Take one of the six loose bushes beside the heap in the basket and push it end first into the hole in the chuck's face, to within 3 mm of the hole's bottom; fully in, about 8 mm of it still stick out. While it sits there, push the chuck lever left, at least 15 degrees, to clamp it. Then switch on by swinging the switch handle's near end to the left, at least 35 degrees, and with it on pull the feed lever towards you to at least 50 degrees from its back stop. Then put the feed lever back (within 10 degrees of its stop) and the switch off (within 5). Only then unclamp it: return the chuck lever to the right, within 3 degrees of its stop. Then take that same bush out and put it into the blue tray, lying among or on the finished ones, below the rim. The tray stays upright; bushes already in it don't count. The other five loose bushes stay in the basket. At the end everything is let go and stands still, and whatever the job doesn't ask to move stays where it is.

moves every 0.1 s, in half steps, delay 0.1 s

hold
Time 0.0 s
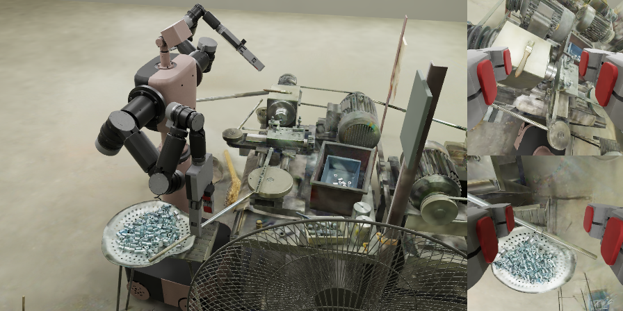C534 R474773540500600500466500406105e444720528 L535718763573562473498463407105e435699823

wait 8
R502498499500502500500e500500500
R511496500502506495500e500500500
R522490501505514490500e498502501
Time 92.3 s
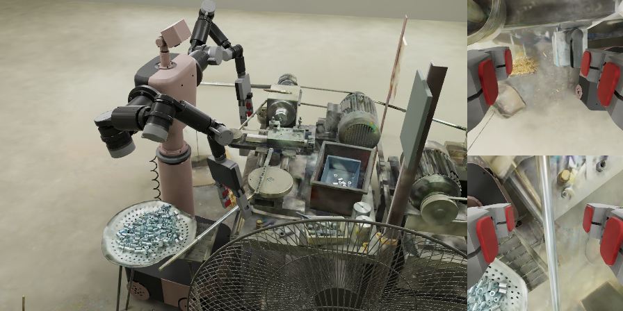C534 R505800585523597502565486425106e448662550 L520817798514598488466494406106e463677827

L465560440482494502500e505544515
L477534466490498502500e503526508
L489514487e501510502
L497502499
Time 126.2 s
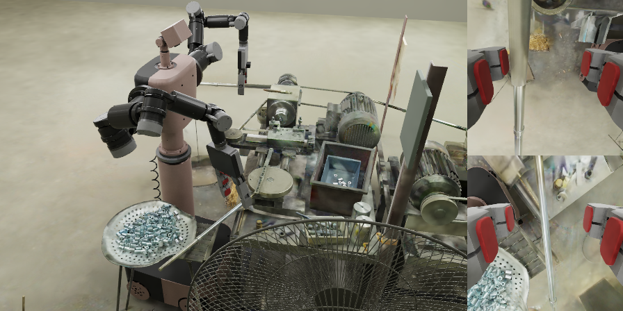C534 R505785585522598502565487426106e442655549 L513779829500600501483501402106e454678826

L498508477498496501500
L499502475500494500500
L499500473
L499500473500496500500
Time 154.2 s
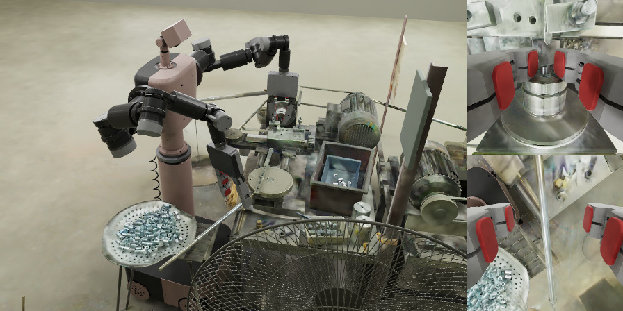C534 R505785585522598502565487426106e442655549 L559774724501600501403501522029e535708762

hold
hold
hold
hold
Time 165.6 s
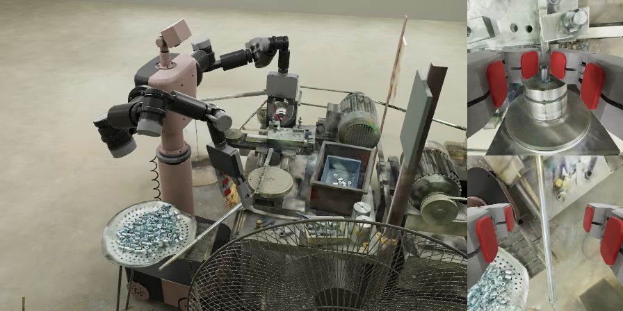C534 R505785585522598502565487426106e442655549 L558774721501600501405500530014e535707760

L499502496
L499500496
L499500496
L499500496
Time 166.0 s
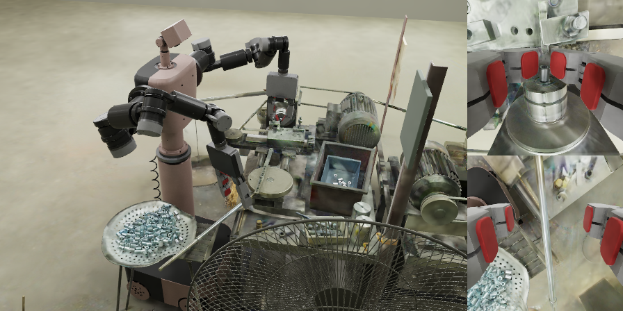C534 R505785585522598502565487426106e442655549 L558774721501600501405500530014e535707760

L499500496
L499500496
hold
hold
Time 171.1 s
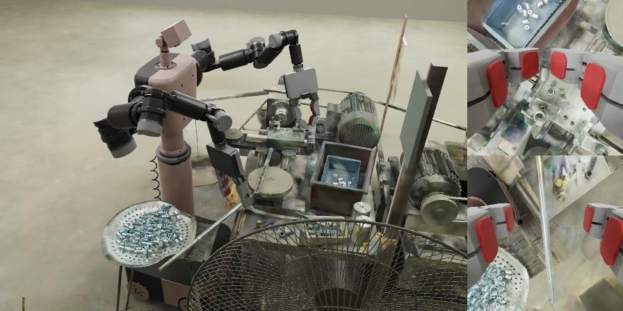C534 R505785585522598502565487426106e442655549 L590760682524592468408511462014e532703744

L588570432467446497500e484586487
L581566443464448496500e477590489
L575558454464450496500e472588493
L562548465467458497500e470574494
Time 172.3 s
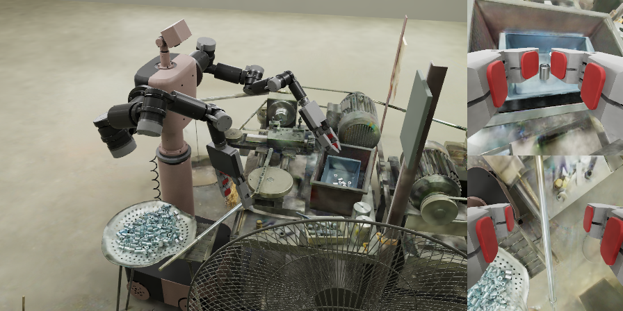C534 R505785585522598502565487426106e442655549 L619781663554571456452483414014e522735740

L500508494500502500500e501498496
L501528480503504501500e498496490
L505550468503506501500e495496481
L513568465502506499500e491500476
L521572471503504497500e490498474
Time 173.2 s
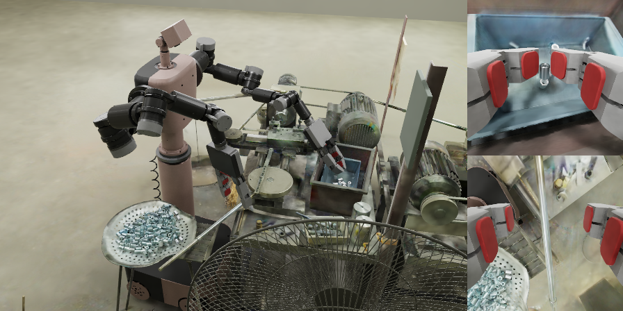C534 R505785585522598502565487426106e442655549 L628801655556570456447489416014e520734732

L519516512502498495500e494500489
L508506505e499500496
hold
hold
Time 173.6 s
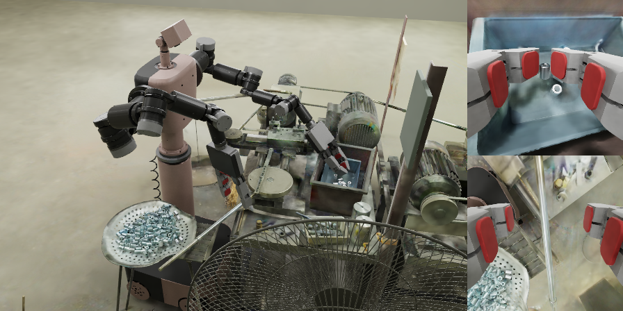C534 R505785585522598502565487426106e442655549 L632804656559568457447493415014e519733729

hold
hold
L500500500500500500522
L500500500500500500522
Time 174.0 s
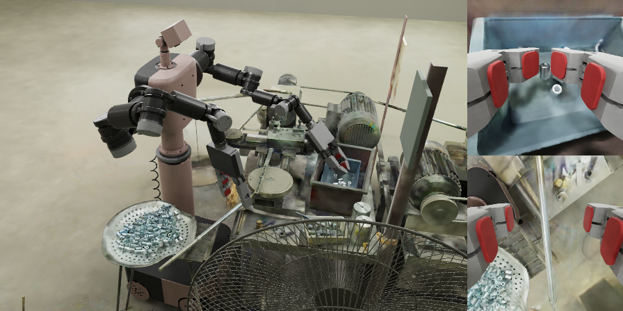C534 R505785585522598502565487426106e442655549 L632804656559568457448493415021e519733729

L500500500500500500507
hold
hold
hold
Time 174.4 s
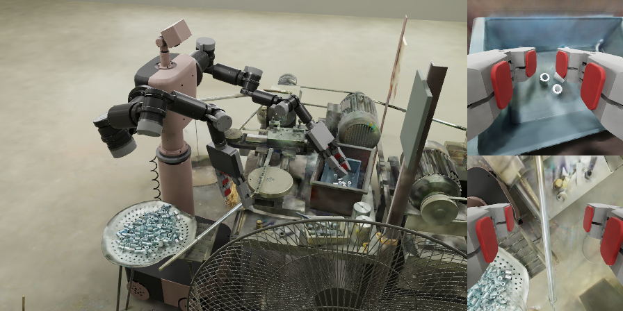C534 R505785585522598502565487426106e442655549 L632804657559568457448493415034e519733729

hold
hold
hold
hold
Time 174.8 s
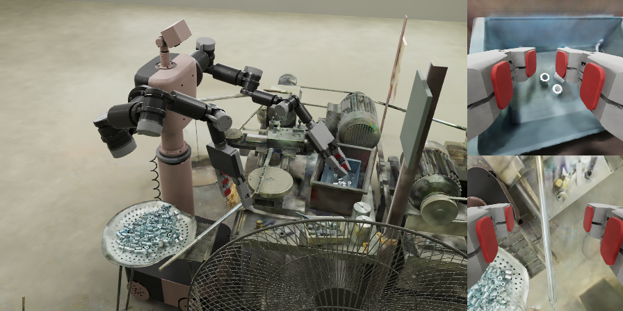C534 R505785585522598502565487426106e442655549 L632804657559568457448493415034e519733729

hold
hold
hold
hold
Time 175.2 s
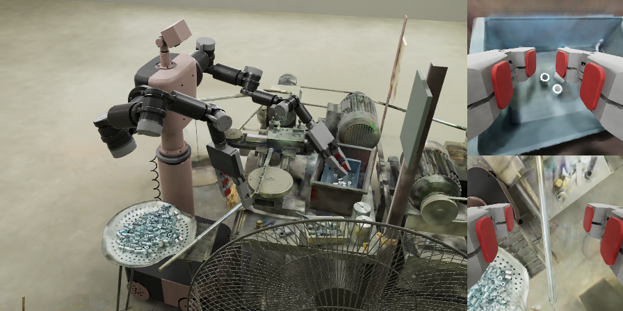C534 R505785585522598502565487426106e442655549 L632804657559568457448493415035e519733729

hold
hold
hold
hold
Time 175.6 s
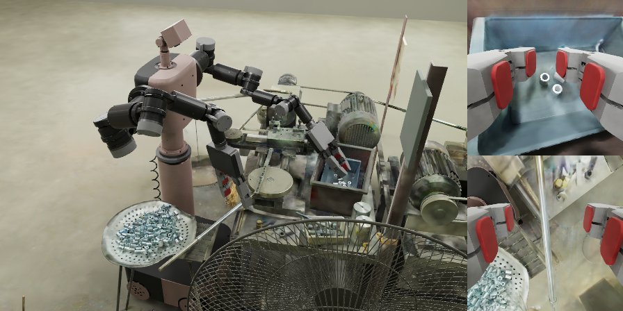C534 R505785585522598502565487426106e442655549 L632804657559568457448493415035e519733729

hold
hold
hold
hold
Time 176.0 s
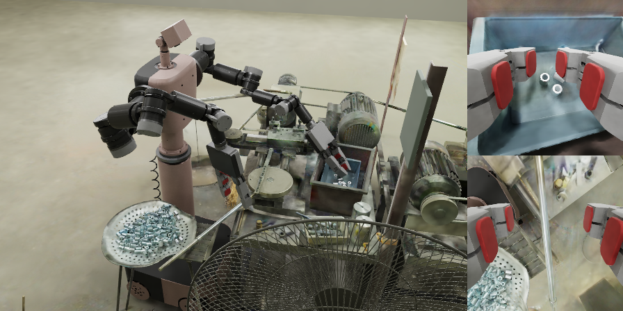C534 R505785585522598502565487426106e442655549 L632804657559568457448493415034e519733729

hold
hold
hold
hold
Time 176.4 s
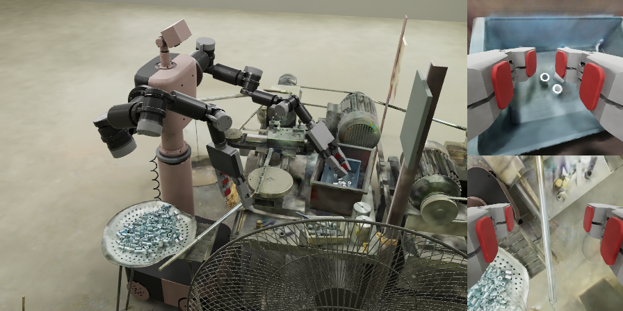C534 R505785585522598502565487426106e442655549 L632804657559568457448493415034e519733730

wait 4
L490494497499500503500
L480488492498502505500
L479488490498502507500
L485490493
L485484495497502503500
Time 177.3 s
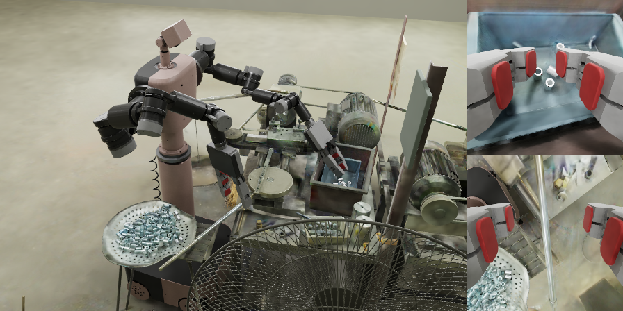C534 R505785585522598502565487426106e442655549 L628802655556570457447490416034e520734731

L483478495497502503500
L482480498498500505500
L486484497
L492480501
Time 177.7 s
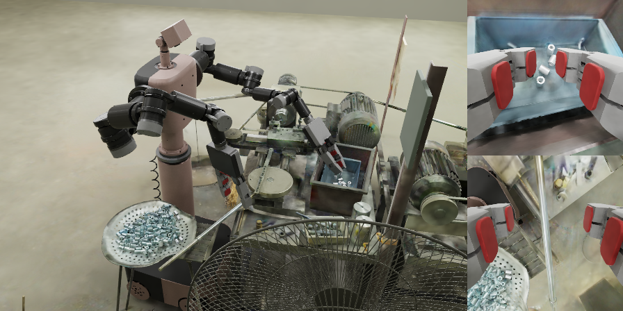C534 R505785585522598502565487426106e442655549 L624798654554571455447487416034e521734734

L491476505499500503500
L489474506
L491478505499498503500
L492480507499498503540
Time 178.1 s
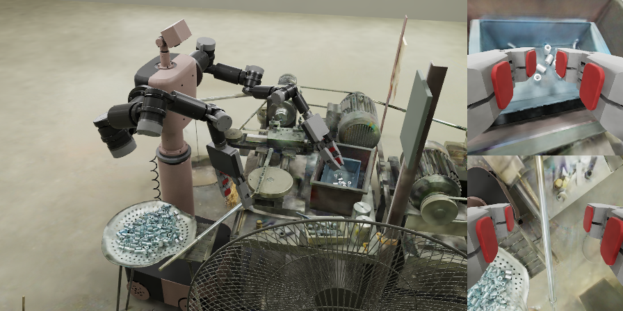C534 R505785585522598502565487426106e442655549 L622793655552572454447485416034e521734736

L495474510498498501540
L495474510498498501540
L495476510498498501532
L497482510498498501513
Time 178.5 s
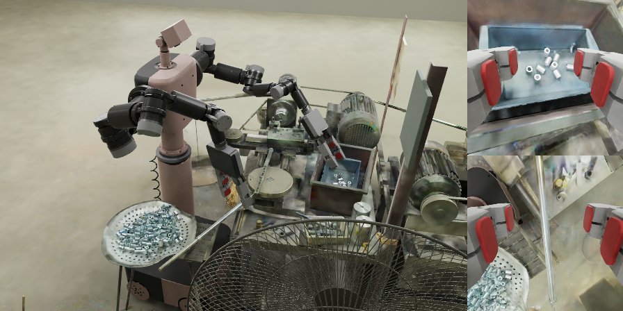C534 R505785585522598502565487426106e442655549 L620788657553572454449484416097e522734738

L498482511
L498478513499498498500
L499476515499496498500
L497478516
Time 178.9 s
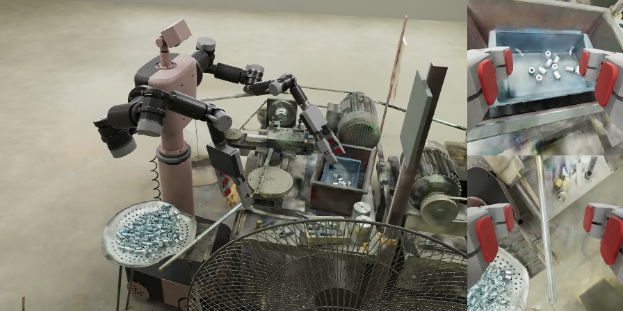C534 R505785585522598502565487426106e442655549 L620784659554571455450484415105e523734740

L499476515498498501500
L500484511
L501482504
L501474502
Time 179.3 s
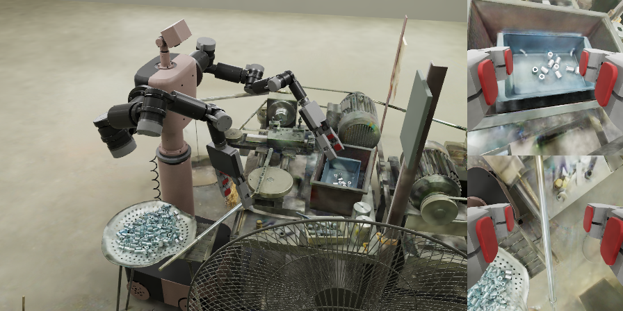C534 R505785585522598502565487426106e442655549 L619780662554571455451483414105e524734742

L500470500
L502472499
L502472499
L500472500
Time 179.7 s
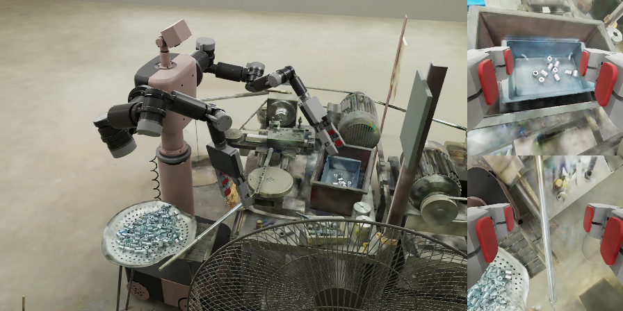C534 R505785585522598502565487426106e442655549 L620774663554571455451483414105e525731741

L500484500
L501496497
hold
hold
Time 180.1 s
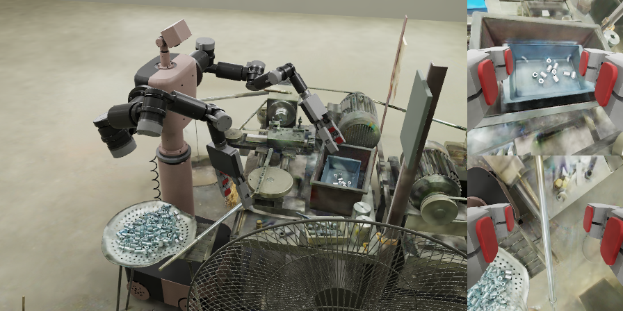C534 R505785585522598502565487426106e442655549 L620772663554571455451483414105e526729741

hold
L498500501498498501500e499504503
L490498497493498505500e501504508
L481496494488500509500e504504518
L472492493484500514500e506504528
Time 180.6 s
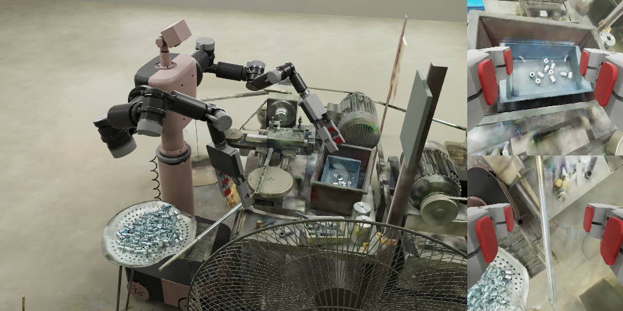C534 R505785585522598502565487426106e442655549 L618771662553571453452479415105e526730742

L463486492479500518500e508502533
L456478490475500520500e507506542
L446468492474502522500e507506549
L435464496473504525500e505506554
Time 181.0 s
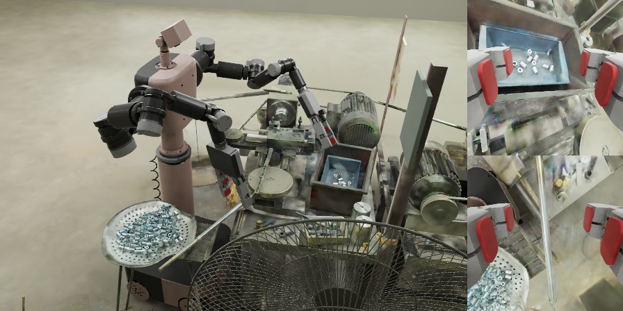C534 R505785585522598502565487426106e442655549 L609767659542569441456458420105e527730750

L428454501471506525500e503508561
L420448508473508525500e500506564
L410444516477508523500e496506565
L400446524478510523500e493504569
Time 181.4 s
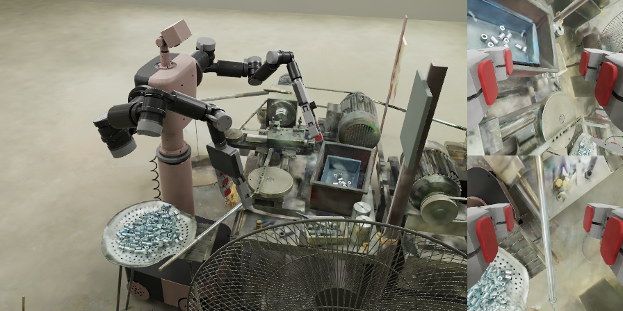C534 R505785585522598502565487426106e442655549 L591756659525561425462435434105e528731763

L392448531484514521500e489502570
L385456540489514521500e489498568
L380464546492514518500e482500568
L381476552497514516500e480500567
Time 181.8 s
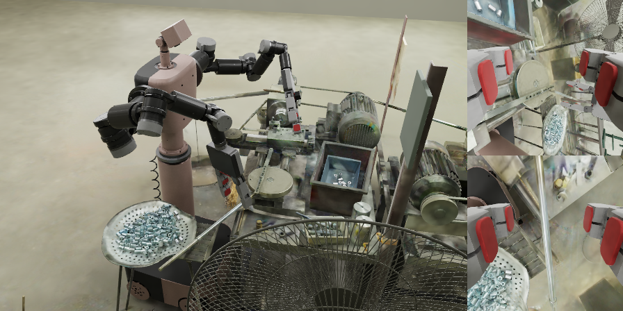C534 R505785585522598502565487426106e442655549 L566746666507555417468422446106e525731777

L382488556501516515500e478496561
L383498560505516513500e477496559
L392508559509512512500e477496553
L400516558510510509500e475496548
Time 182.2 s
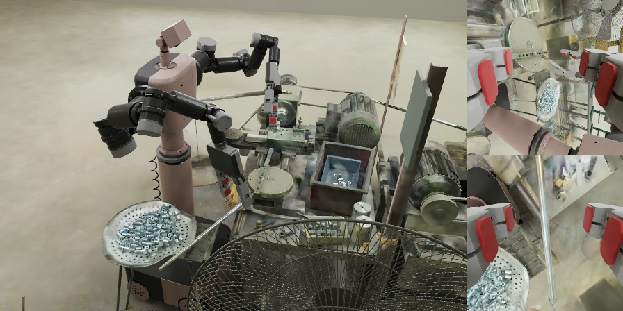C534 R505785585522598502565487426106e442655549 L539743677491556418471419449106e521731790

L411520554510510509500e477496542
L424520549511508507500e481492535
L440520541511506507500e484494527
L457516528508504505500e488496519
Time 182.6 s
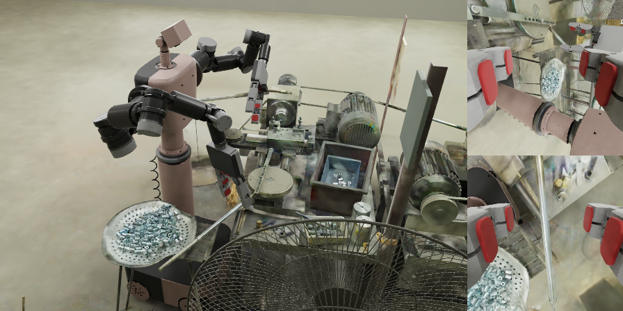C534 R505785585522598502565487426106e442655549 L521747688481561423472421445106e516730798

L476510517e491498512
L492506507e495500504
hold
hold
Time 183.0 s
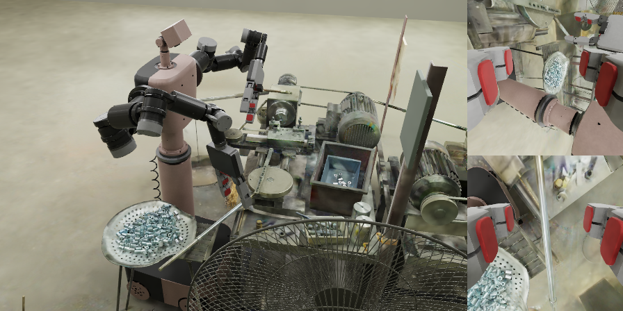C534 R505785585522598502565487426106e442655549 L516748691479562425473422443106e514729801

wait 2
L501504502e498500501
L496508508500496506500e488504513
L494514517499492515500e472506529
L491520527499488522500e458506543
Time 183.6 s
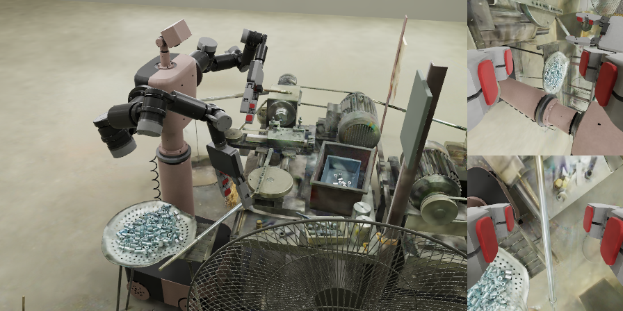C534 R505785585522598502565487426106e442655549 L515750693478562424477422443106e512730803

L489526534501482525500e443502553
L487530541502478529500e429494562
L486532550503474533500e416482567
L488534555504468535500e406468568
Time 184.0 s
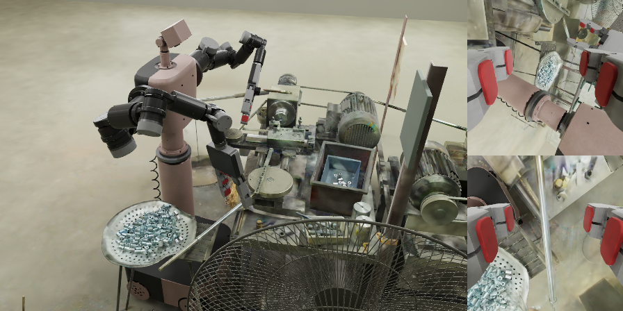C534 R505785585522598502565487426106e442655549 L513755700477557421501419441106e499729815

L488536562507464538500e398448565
L488538566512464538500e403428556
L496538570515462535500e405410543
L492546577519460536500e411386530
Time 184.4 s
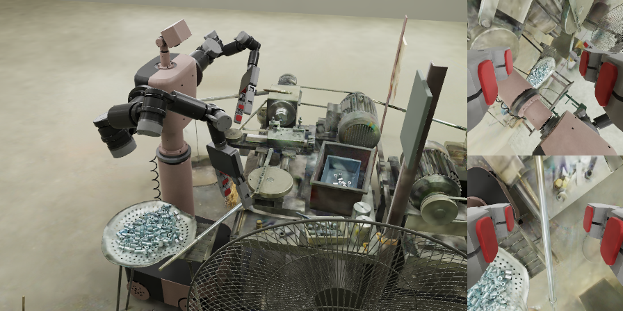C534 R505785585522598502565487426106e442655549 L511762713483556419538428442106e478716827

L497542580521460533500e423372515
L502540582524460530500e441364496
L501542585529462526500e456356478
L506540587531464521500e476358462
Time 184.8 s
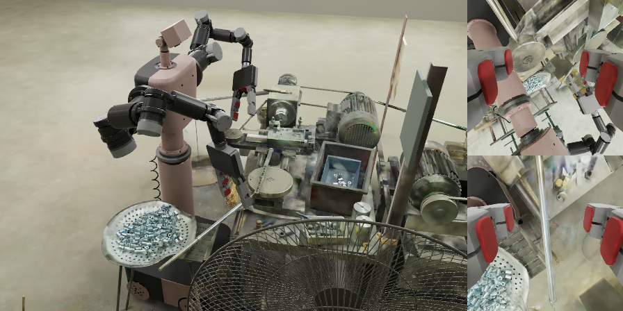C534 R505785585522598502565487426106e442655549 L512769729494566425569449449106e464689829

L506540587533468520500e493366447
L505538583534472517500e511380436
L503534578533476514500e519392429
L504530575531482510500e526408427
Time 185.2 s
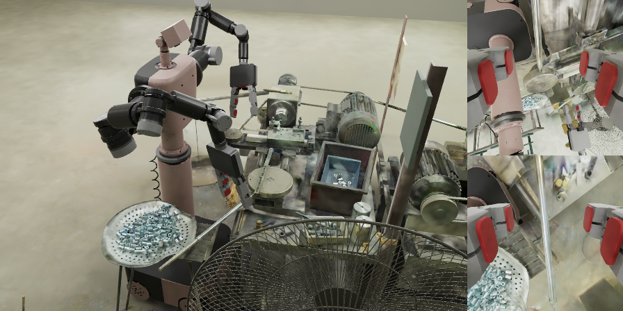C534 R505785585522598502565487426106e442655549 L513777747500581442586470459106e463662818

L502526565529486509500e532428429
L503520556524488506500e530444436
L500516547518492504500e527458445
L500512534514496503500e519472459
